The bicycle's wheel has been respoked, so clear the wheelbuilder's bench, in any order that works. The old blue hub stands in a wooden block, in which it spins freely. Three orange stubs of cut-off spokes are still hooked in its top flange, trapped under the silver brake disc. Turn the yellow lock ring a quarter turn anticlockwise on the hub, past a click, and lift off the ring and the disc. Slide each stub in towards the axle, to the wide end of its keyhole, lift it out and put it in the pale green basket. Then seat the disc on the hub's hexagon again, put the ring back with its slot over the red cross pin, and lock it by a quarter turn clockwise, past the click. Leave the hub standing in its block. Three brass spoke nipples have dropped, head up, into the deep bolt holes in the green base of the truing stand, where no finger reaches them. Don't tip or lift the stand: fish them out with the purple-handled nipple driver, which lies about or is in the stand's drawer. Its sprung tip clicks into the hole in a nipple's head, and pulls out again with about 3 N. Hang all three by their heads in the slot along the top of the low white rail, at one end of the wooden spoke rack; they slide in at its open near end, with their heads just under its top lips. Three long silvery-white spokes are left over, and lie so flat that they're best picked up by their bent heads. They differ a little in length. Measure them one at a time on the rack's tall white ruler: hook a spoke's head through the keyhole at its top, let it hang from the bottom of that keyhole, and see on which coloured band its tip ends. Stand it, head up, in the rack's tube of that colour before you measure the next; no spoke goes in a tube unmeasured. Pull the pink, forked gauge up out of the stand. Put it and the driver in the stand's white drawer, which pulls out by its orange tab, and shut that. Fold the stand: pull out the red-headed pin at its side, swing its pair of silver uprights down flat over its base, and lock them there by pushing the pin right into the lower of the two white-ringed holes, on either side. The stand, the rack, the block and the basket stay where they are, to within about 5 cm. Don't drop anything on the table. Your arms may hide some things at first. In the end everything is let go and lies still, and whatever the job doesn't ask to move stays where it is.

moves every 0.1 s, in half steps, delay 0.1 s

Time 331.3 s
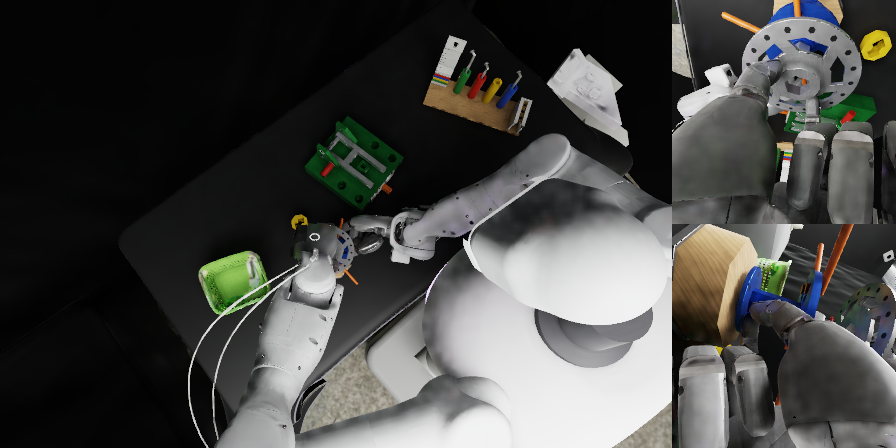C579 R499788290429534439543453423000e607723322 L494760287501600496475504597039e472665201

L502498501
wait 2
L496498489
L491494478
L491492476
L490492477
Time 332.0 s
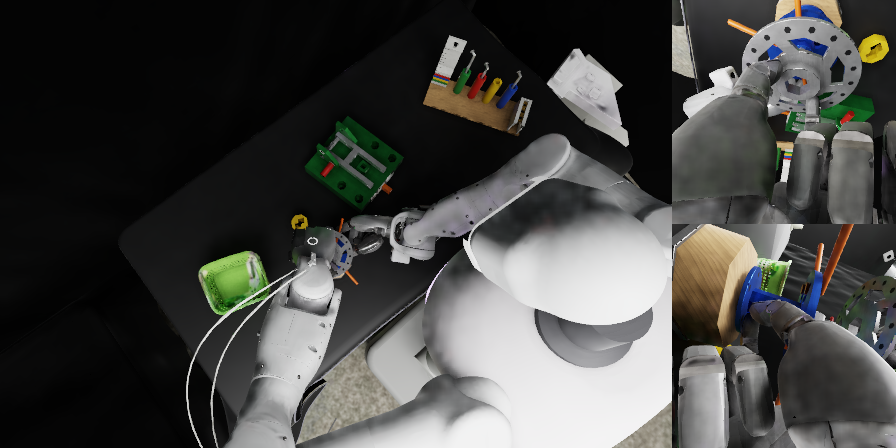C579 R499788290429534439543453423000e607723322 L493759283501600496475504597039e473666196

L490492477
L490494477
L490496477
L491496476
L491496476
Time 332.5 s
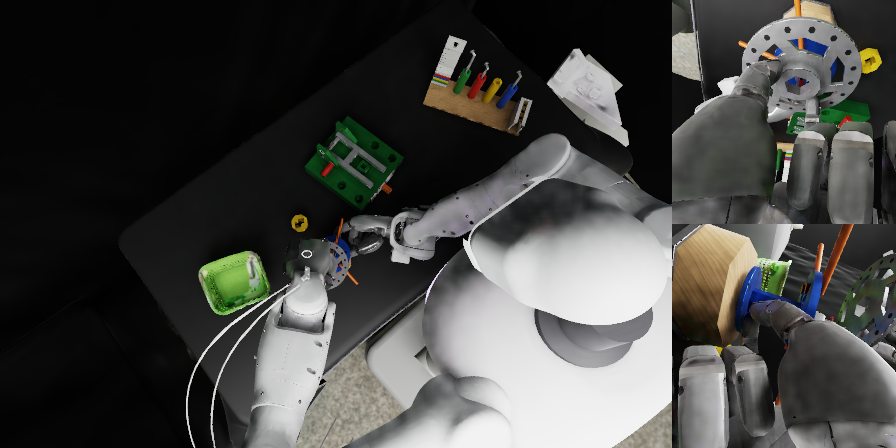C579 R499788290429534439543453423000e607723322 L490757277501600496475504597039e476669186

L490496477
L488496476503500500490
L489496474
L493496482
L493496482
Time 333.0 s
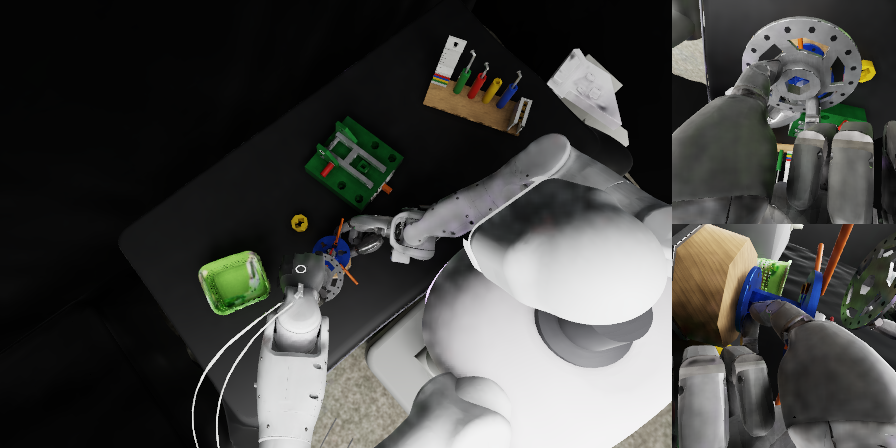C579 R499788290429534439543453423000e607723322 L488757270501600497475503597039e482677174

L491496478
L491498476
L489498474502498501490
L491498476
L492498474
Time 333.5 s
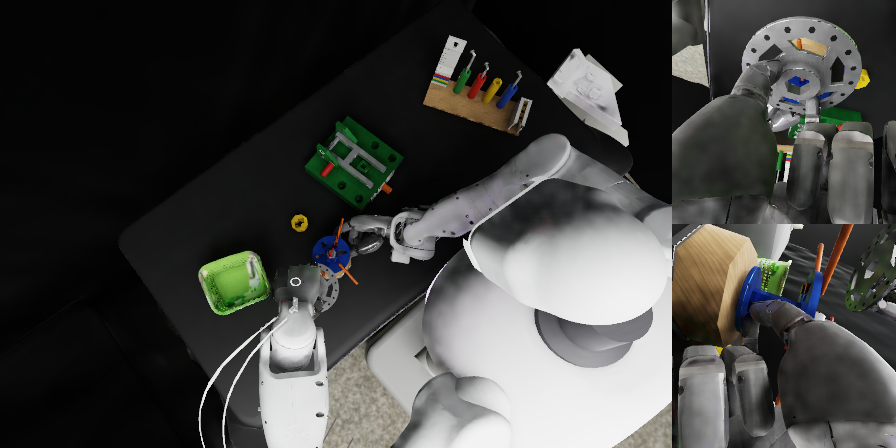C579 R499788290429534439543453423000e607723322 L485756264501600498474502597039e490686165

L490498473
L494500481501500498490
L494500481
L491498476
L489498474e516486482
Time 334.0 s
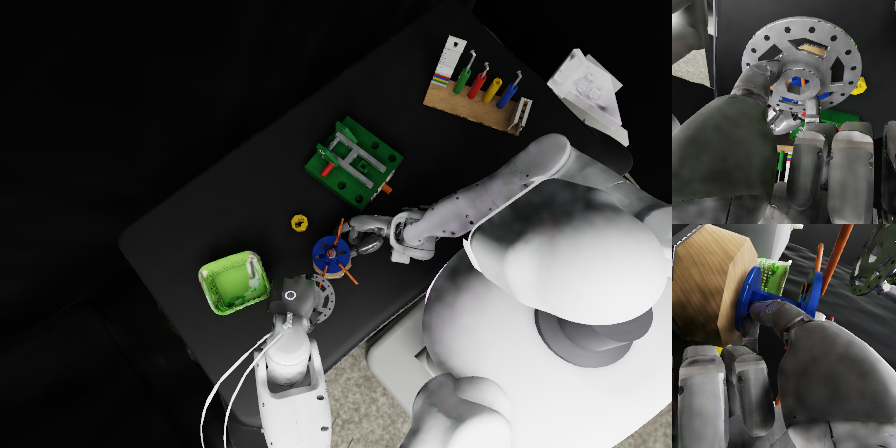C579 R499788290429534439543453423000e607723322 L483755258501600499474502597039e497690159

L489498474502500501490e512478484
L495502474
L495500476
L492498481
L493500482e503474492
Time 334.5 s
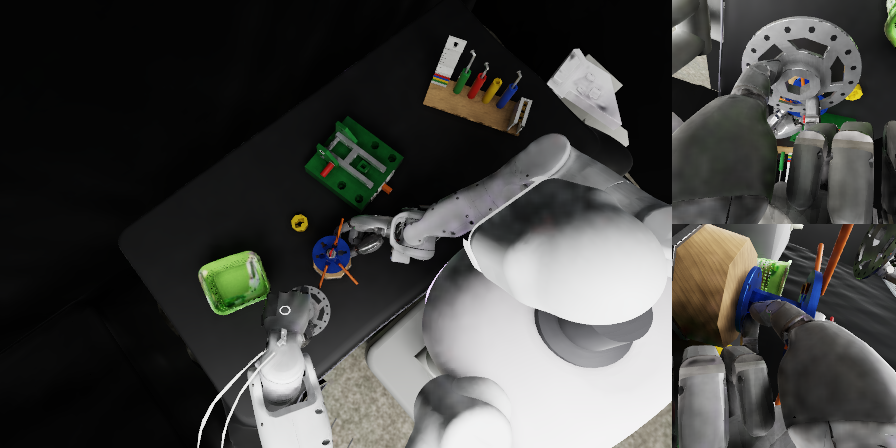C579 R499788290429534439543453423000e607723322 L480755252501600499474501597039e501688155

L495500486e496466495
L498502486
L497498488
L497498488
L496500489e500476497
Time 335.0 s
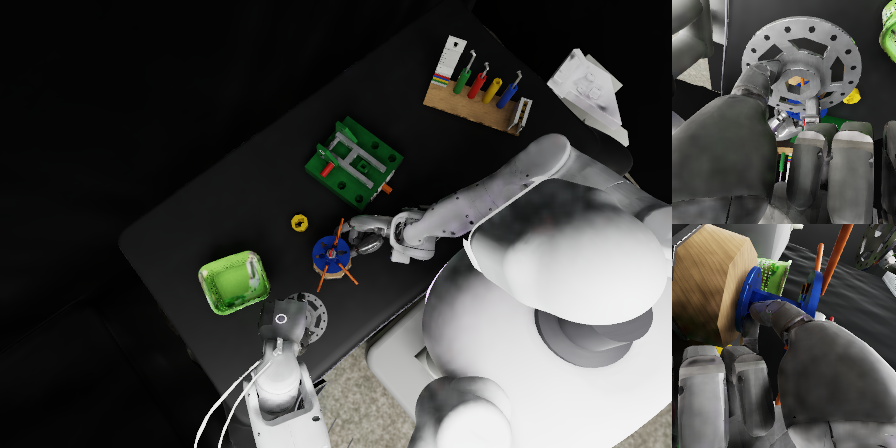C579 R499788290429534439543453423000e607723322 L479754248501600499474501597039e502684153

L496500489503500500490e496470499
L500502490
L499500492
L498498493
L498500493e497480500
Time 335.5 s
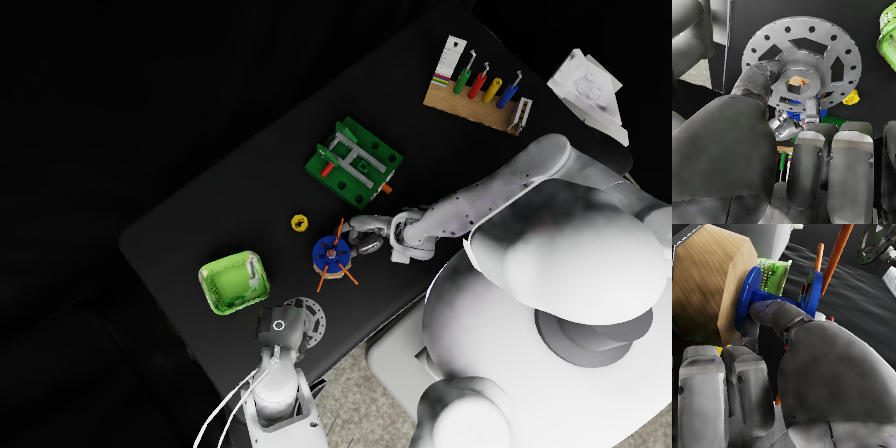C579 R499788290429534439543453423000e607723322 L478754245501600500474500597039e503680153

L498500493e493476502
L500502493
L499500494
L496500495
L496500495
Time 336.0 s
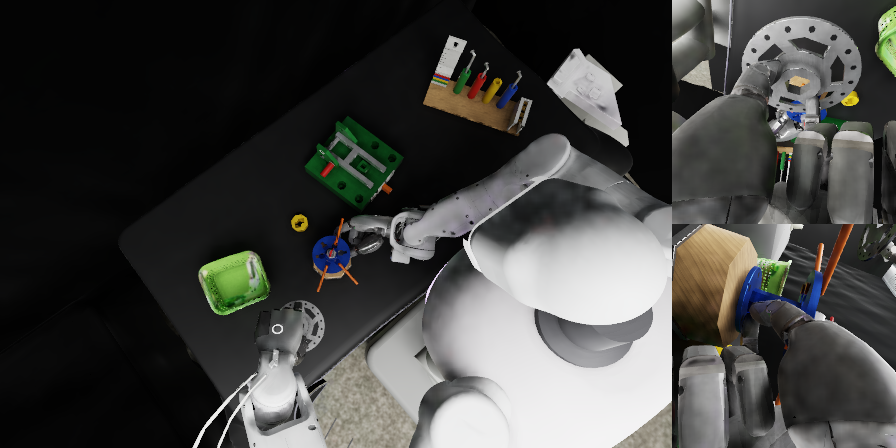C579 R499788290429534439543453423000e607723322 L477754244501600500474500597039e503677153

L498498493e497482500
L498498493e496478502
L500502493
L499500494
hold
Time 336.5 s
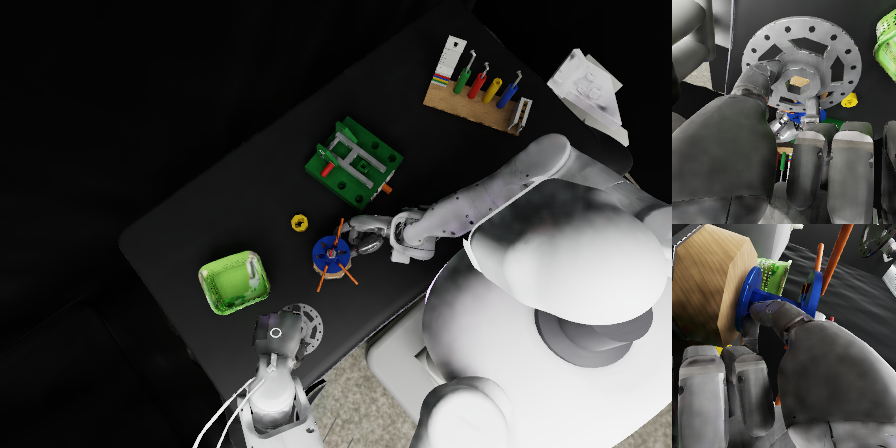C579 R499788290429534439543453423000e607723322 L476754242501600500474500597039e503675153

hold
Le496490502
Le496490502
hold
hold
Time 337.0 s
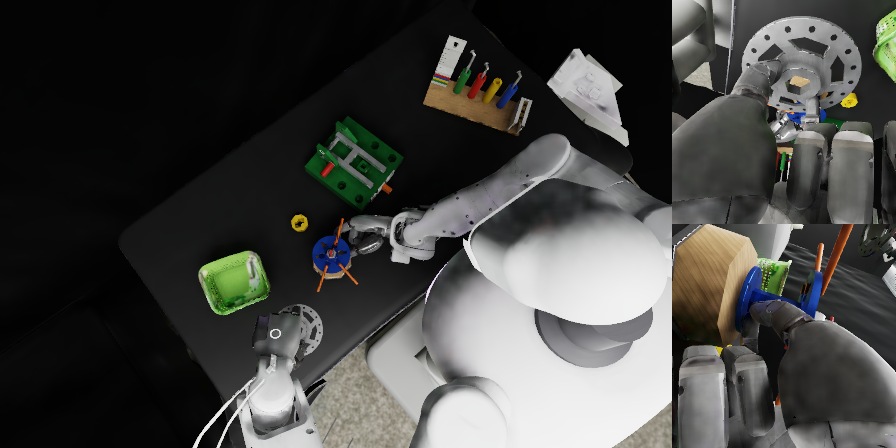C579 R499788290429534439543453423000e607723322 L476754242501600500474500597039e503674153

hold
hold
hold
hold
hold
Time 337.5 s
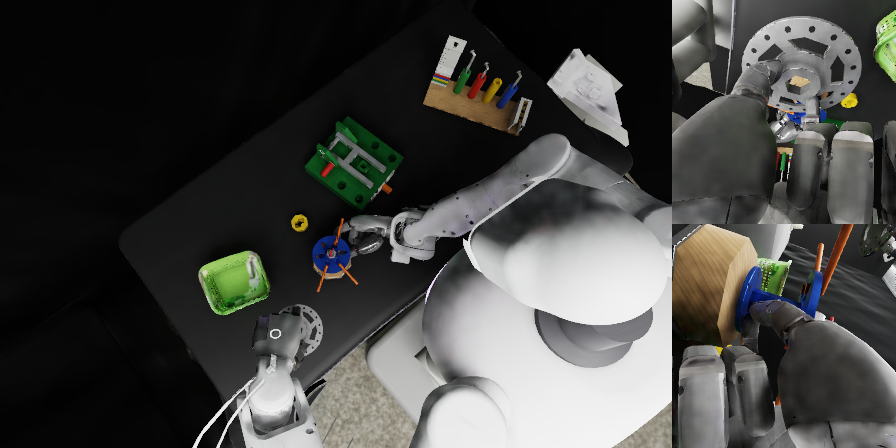C579 R499788290429534439543453423000e607723322 L476754242501600500474500597039e502674153

L498518506e488502509
L494562518503500500490e457506530
L495612524504500498490e427512560
L505644516e413522582
L512646504497502500490e420528593
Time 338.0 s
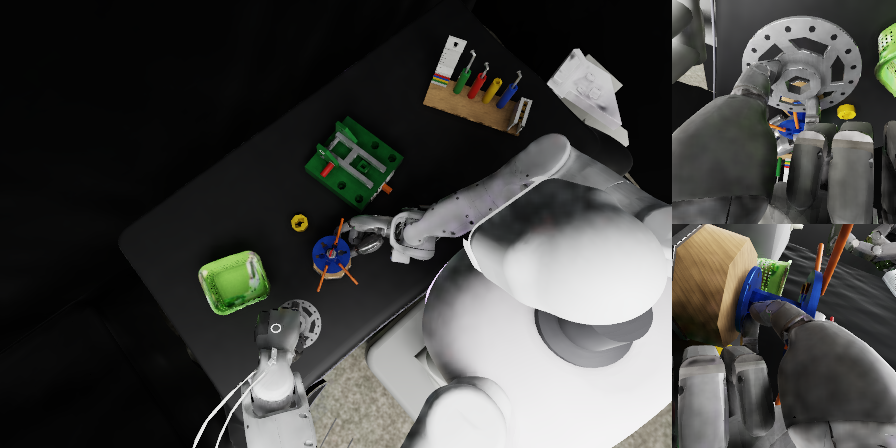C579 R499788290429534439543453423000e607723322 L475772245501600502473498596039e492675161

L514620495e439528584
L517576490497504500490e466522555
L505526496e486506522
L496500505
hold
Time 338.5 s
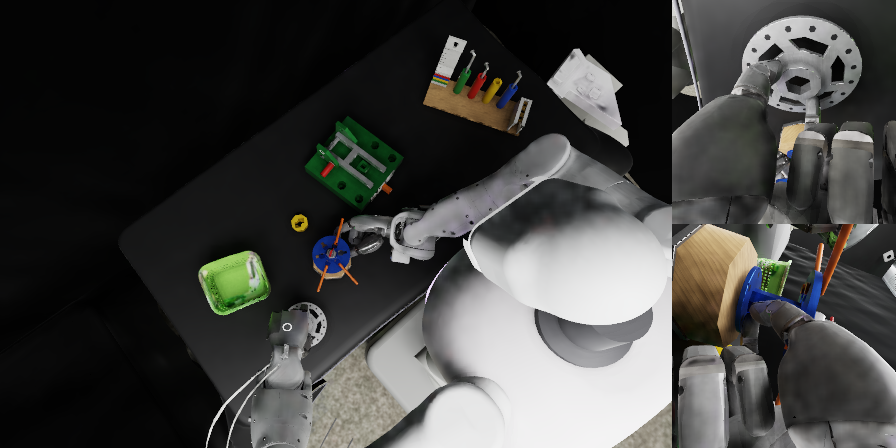C579 R499788290429534439543453423000e607723322 L477793244500600501475499597039e480680177

hold
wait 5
L500504500
L500506500
L500514500
L500520500
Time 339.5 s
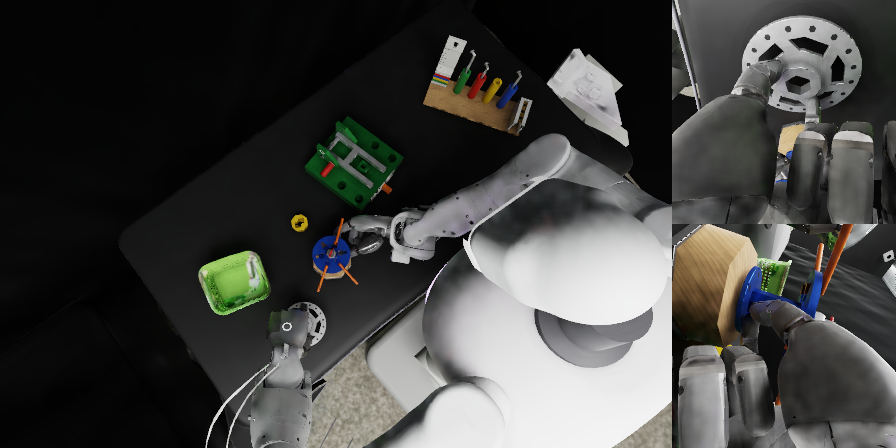C579 R499788290429534439543453423000e607723322 L477794244500600501475499597039e480681178

L503522500
L503524500
L502516501
L502508501
L500502500500498500514
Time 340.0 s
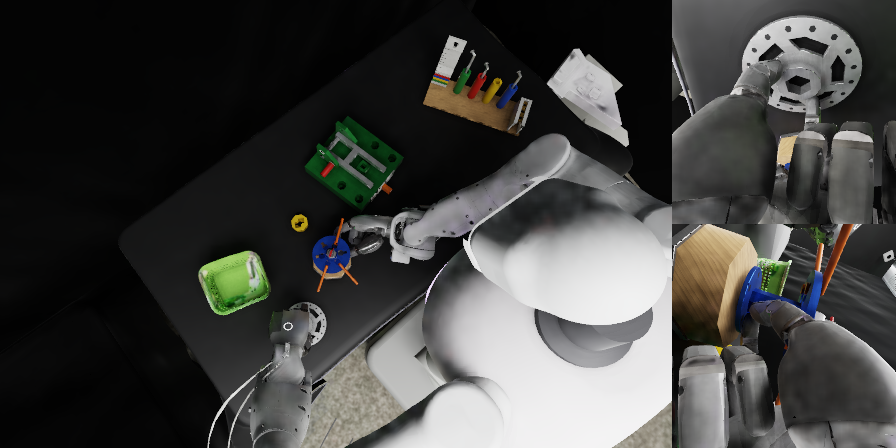C579 R499788290429534439543453423000e607723322 L477799244500600501475499597039e478683182

L500500500500498500513
L501500498500500500511
hold
hold
hold
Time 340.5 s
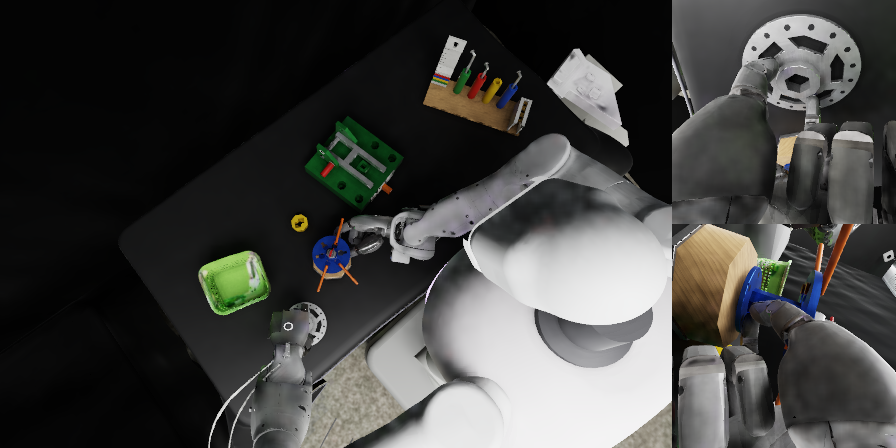C579 R499788290429534439543453423000e607723322 L477799244500600501474499597046e478683181

hold
L500484500
L500466500
L497452500500500500485
L497442500500500500485
L496448499500498500481
L497460498500498500488
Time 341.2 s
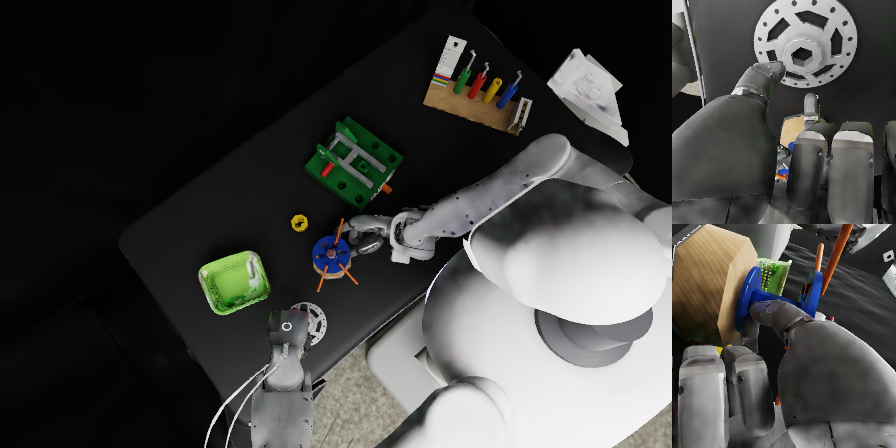C579 R499788290429534439543453423000e607723322 L477787244501600501474500597025e483679172

L498478499
L498496499
hold
hold
L503470562512516501500e486504519
L521396686536554505500e457504568
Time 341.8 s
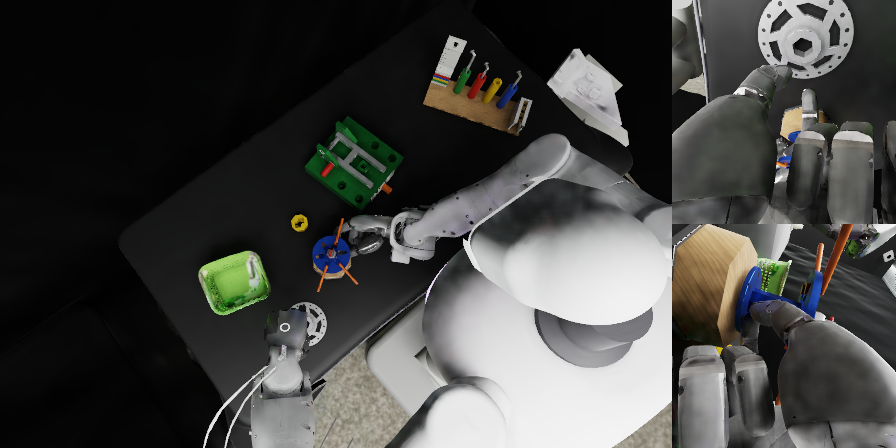C579 R499788290429534439543453423000e607723322 L477783247500600503476498597020e484678171

L550336743548580509500e440492603
L548354683539566512500e456480589
L521432576517528508500e483488540
L504490511
hold
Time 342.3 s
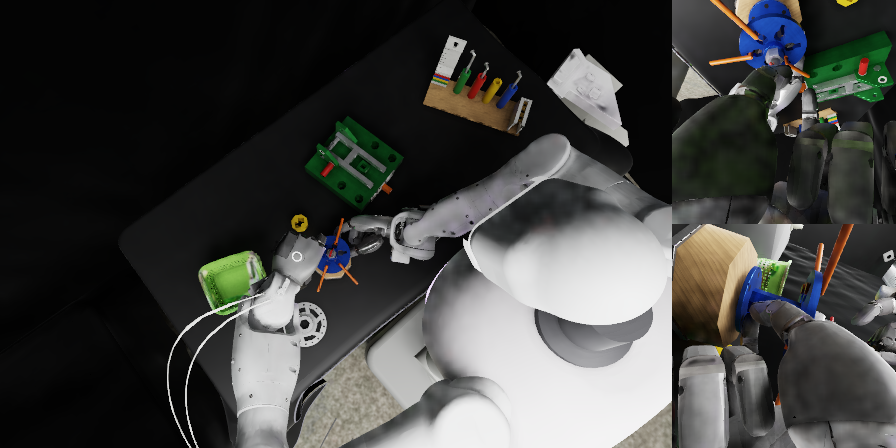C579 R499788290429534439543453423000e607723322 L485756286502596529522471593020e475676188

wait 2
L514502505498506499500e496498512
L550510513497518498500e486490539
L590520517494534498500e479480572
L607526510490546500500e477466600
L604532488485552504500e485448616
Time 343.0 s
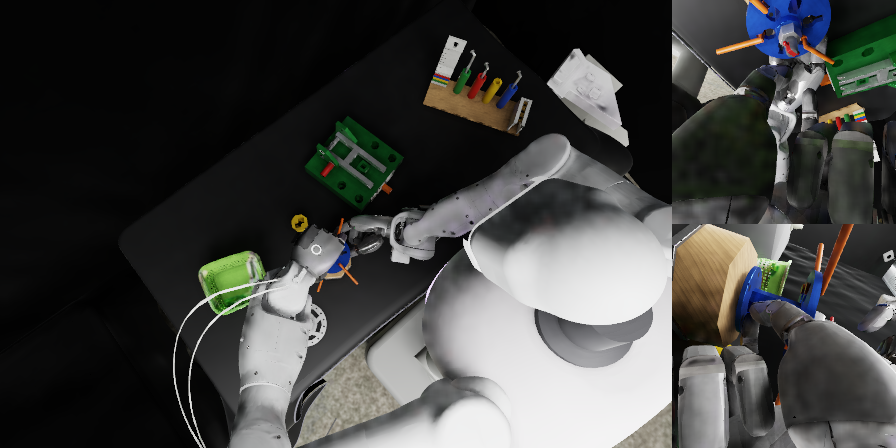C579 R499788290429534439543453423000e607723322 L499760287508597524538474589020e473672198

L579532464480552510500e500436620
L546528449478546513500e513428612
L514520445480536517500e525430596
L493510452482526517500e526442572
L488504473489516512500e519464542
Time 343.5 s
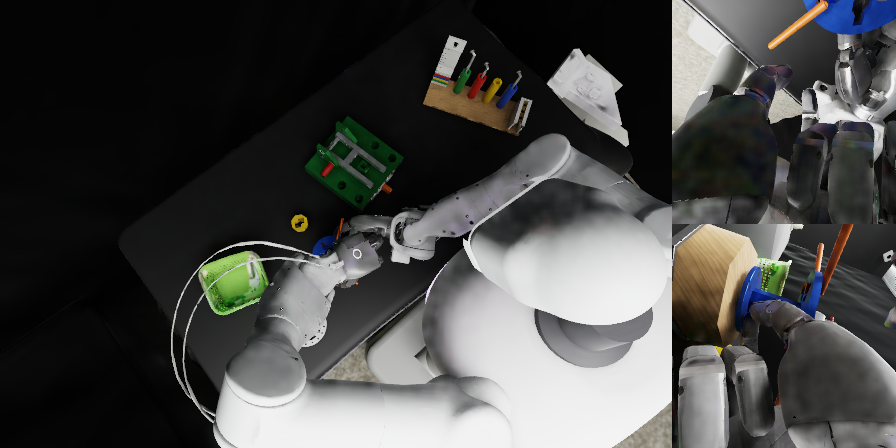C579 R499788290429534439543453423000e607723322 L512767274502600500574498568020e474657225

L494500491496506505500e508488516
hold
hold
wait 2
L494520498e497514508
L486558489500502500500e494542521
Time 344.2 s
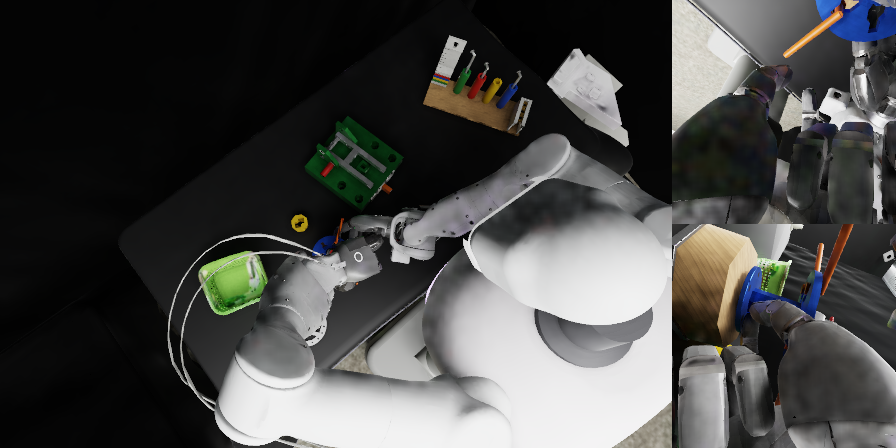C579 R499788290429534439543453423000e607723322 L511768273500600499575501566020e476654230

L488564483e493546522
L496532489e497522510
L500508497
hold
hold
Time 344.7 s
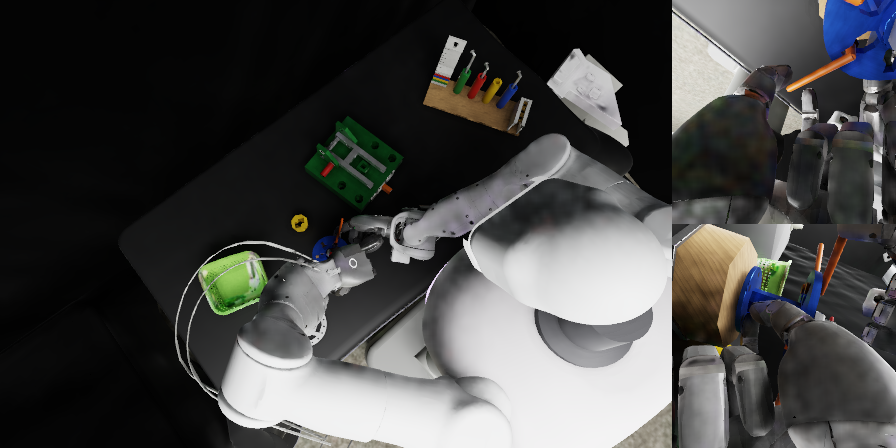C579 R499788290429534439543453423000e607723322 L509777271500600498576501565020e475660233

hold
L500500500500502500480
L500500500500502500480
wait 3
L498498503
L495498506
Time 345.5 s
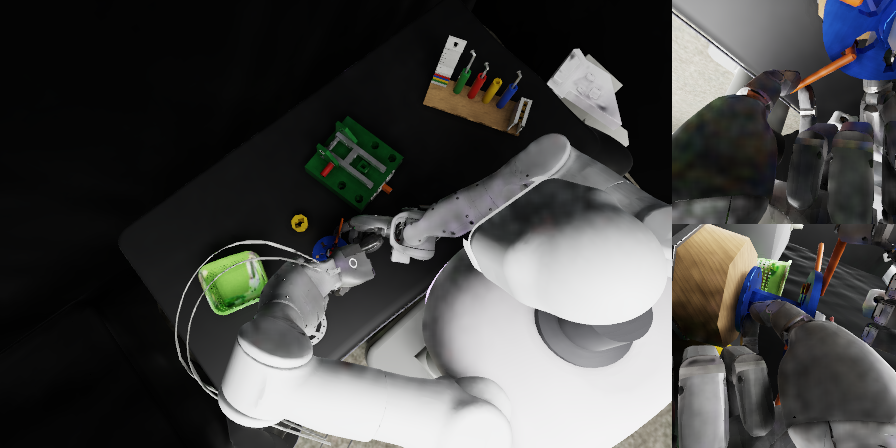C579 R499788290429534439543453423000e607723322 L509777271500600498577501564004e475660233

L495496506
L494496508
L495498506
L496496505
L496494505
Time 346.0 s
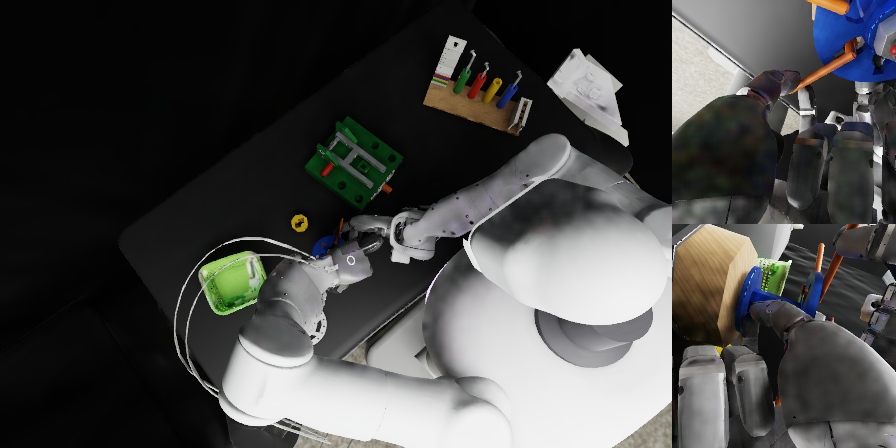C579 R499788290429534439543453423000e607723322 L508777273500600498577501564004e475660234

L498492503
L499488502
L500482500
L500478500
L500488500
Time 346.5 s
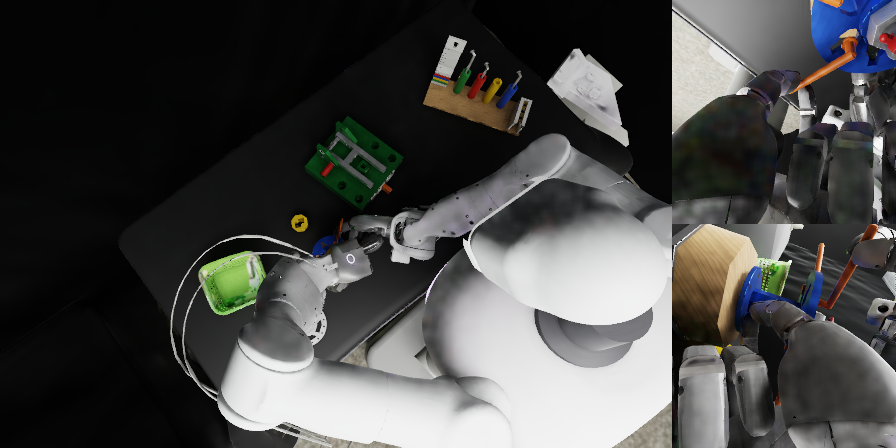C579 R499788290429534439543453423000e607723322 L508773273500600498577501564004e476657233

hold
hold
hold
L497474500
L496450499500498500499
L483438502500488500499
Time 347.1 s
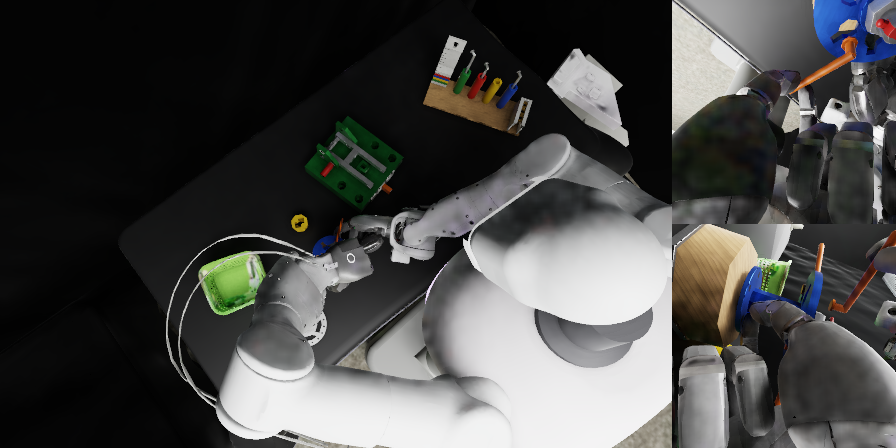C579 R499788290429534439543453423000e607723322 L508769273500600498577501564004e476654230

L470434503500480500499
L480462503502488501499e512464484
L496490502e508484509
hold
hold
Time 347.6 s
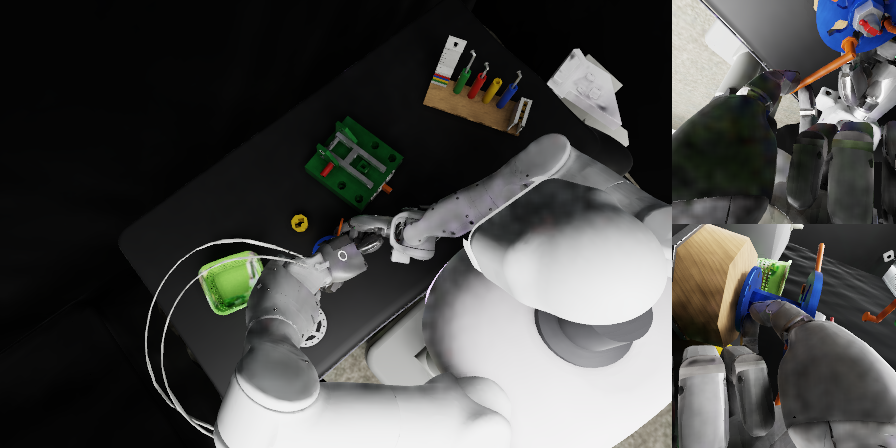C579 R499788290429534439543453423000e607723322 L504759273500600498570501571004e478646224

hold
L494502511501492498499e497504498
L479506534505470496499e492516491
L457512558508444496499e483530480
L426518569511422496499e478542469
L391526566509404494499e479550462
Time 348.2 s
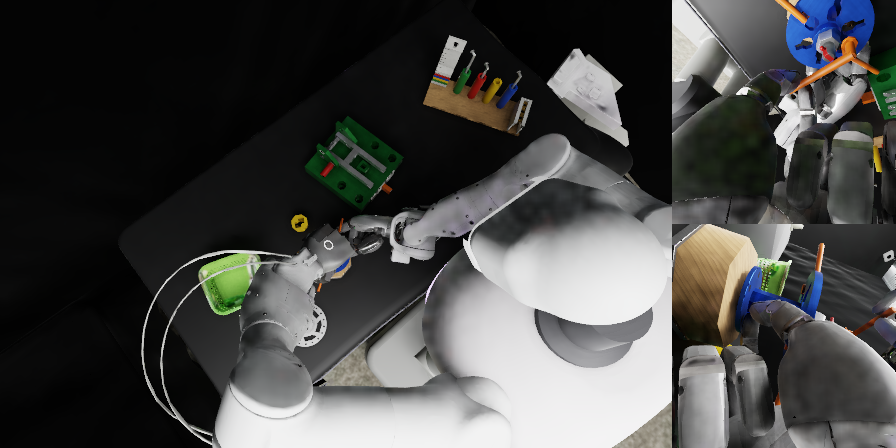C579 R499788290429534439543453423000e607723322 L496760283502600504544496589004e476650221

L360532543505394494499e479556454
L342540504499390494499e484556448
L336546465495392494499e490552447
L348550433492400494499e494546451
L377546418489416494499e498538456
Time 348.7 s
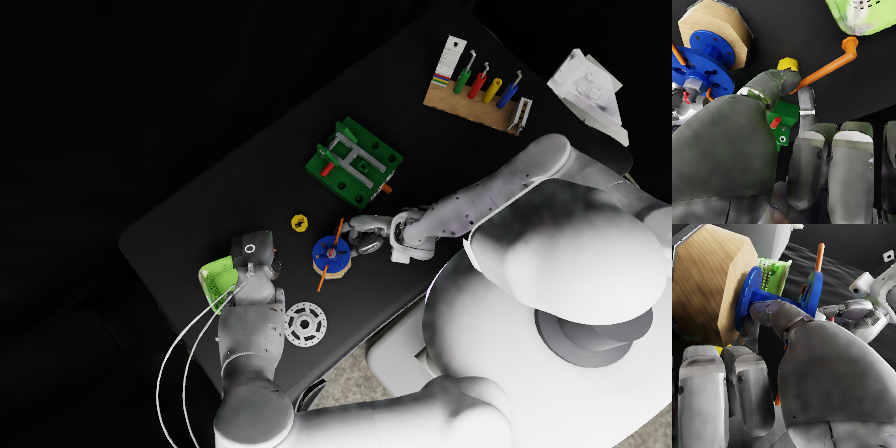C579 R499788290429534439543453423000e607723322 L456770285500600507447495585004e472663209

L414536421488438496499e501526466
L451522448492462497499e500514480
L483508480497486498499e500506493
L498502496
hold
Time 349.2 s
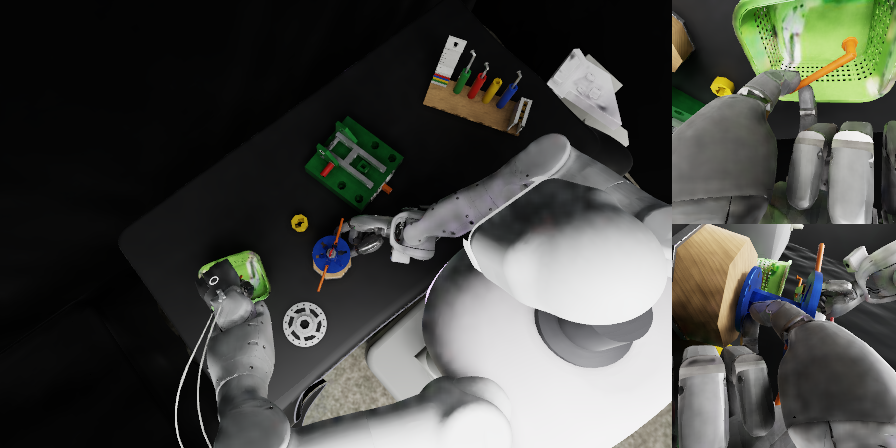C579 R499788290429534439543453423000e607723322 L440777272502600500418501557004e471669203

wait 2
L497508500e499506504
L494530501e496520515
L494554501e495536526
L500572500e498550533
L507580498e499556532
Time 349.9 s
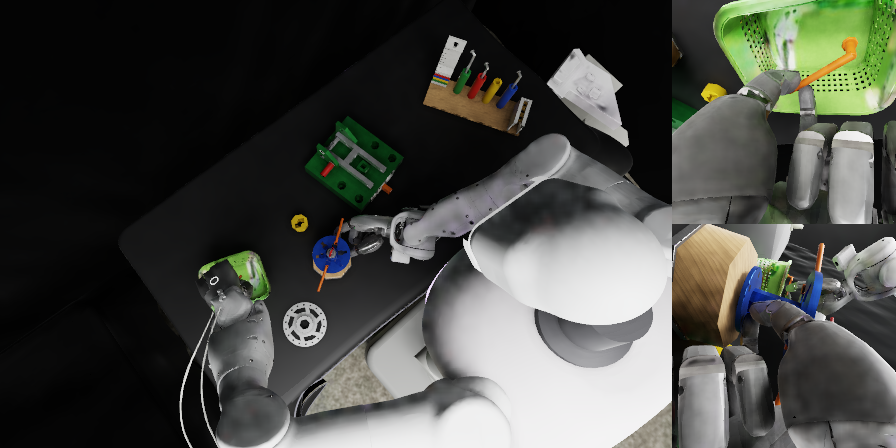C579 R499788290429534439543453423000e607723322 L438784273501600500418501557004e471674207

L511572496e502552524
L511548496e502534514
L507520498e501514506
L503504500
hold
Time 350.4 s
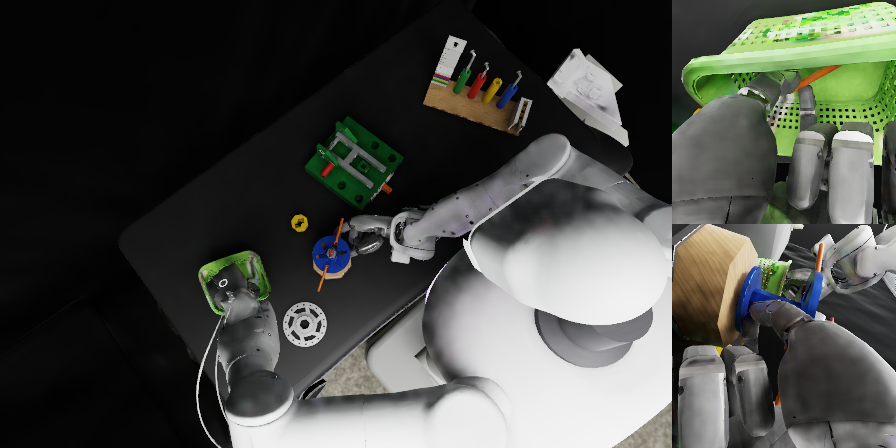C579 R499788290429534439543453423000e607723322 L440797272502600500418502557004e471684211

hold
hold
L500500500502500501515
L500500500502500501515
L500500500500500500509
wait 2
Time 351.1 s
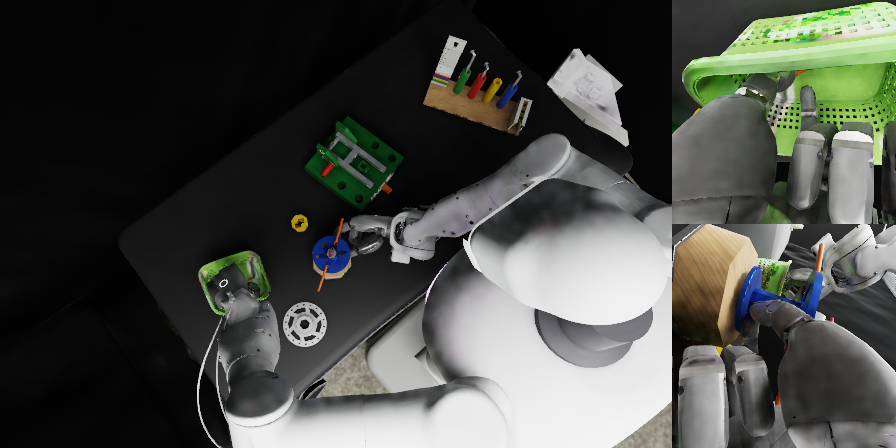C579 R499788290429534439543453423000e607723322 L440797272502600500418501557013e471683211

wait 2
L500492500
L500484500
L498464499
L498446499
L497434500
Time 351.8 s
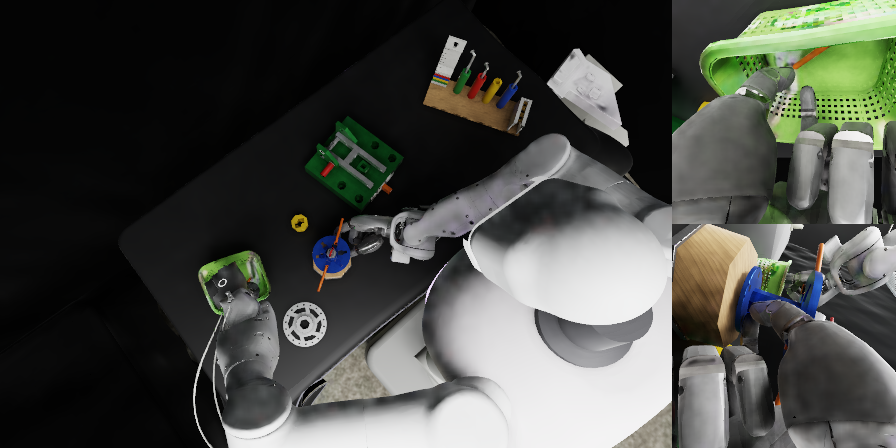C579 R499788290429534439543453423000e607723322 L440791272502600500418501557013e471680208

L497428500
L494436501
L496446499
L497472500
L497494500
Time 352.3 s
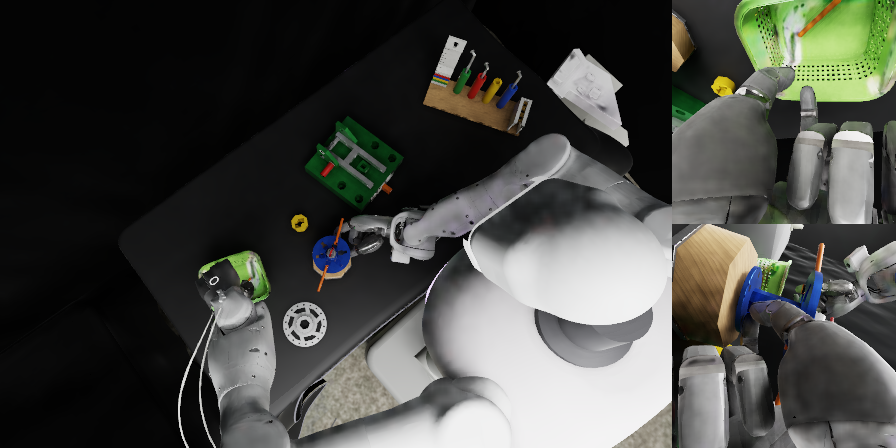C579 R499788290429534439543453423000e607723322 L440776272502600500418501557013e472673198

hold
hold
L507500500500500497500e500498500
L526498505500496490500e500494503
L550496510502492481500e499488504
L567496510504488475500e500482507
